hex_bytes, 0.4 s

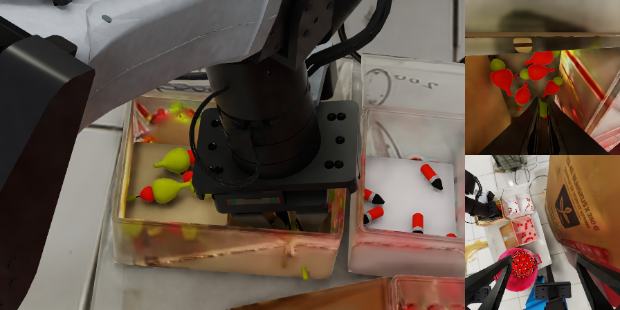R 253 397 213, 15 89 43, 95 -1 -31, 98. L 84 681 435, 25 97 -6, 96 -25 -8, 15. Camera 703, 5 81 58, 100 -6 0

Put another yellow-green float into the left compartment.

8008008008008008000007EC8245F28007FE801E4A
